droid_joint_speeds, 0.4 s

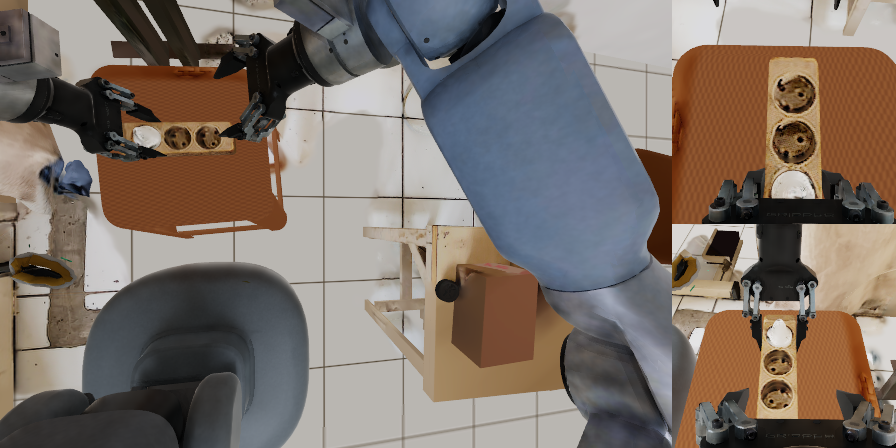R joints -4 36 -33 89 26 -16 -69, 459 -118 602, -6 66 -75, 100 8 0, 79. L joints -46 -70 109 -96 -83 23 15, 434 -7 511, 2 -34 -94, -100 -8 1, 50. Camera 296 -199 1011, 0 -20 -98, 0 -98 20

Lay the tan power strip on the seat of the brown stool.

[0.00, 0.00, 0.00, 0.00, 0.00, 0.00, 0.00, 0.25, 0.06, -0.05, 0.00, 0.06, -0.01, -0.01, -0.03, 0.94]
